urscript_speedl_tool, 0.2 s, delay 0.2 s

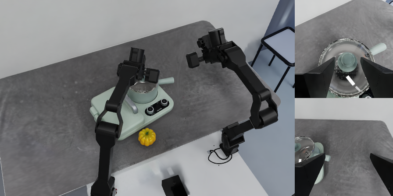R 240 880 907, -31 66 69, 91 -1 42, 86. L -21 978 883, 17 73 66, 97 -1 -25, 48. Camera 1184, 1 80 60, 100 -1 0

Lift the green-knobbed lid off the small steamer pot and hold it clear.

speedl(in_tool([0.000, 0.000, 0.000, 0.00, 0.00, 0.00]), a=5) # right
rq_move(0) # right
speedl(in_tool([-0.007, 0.001, 0.015, 0.00, 0.00, 0.00]), a=5) # left
rq_move(110) # left
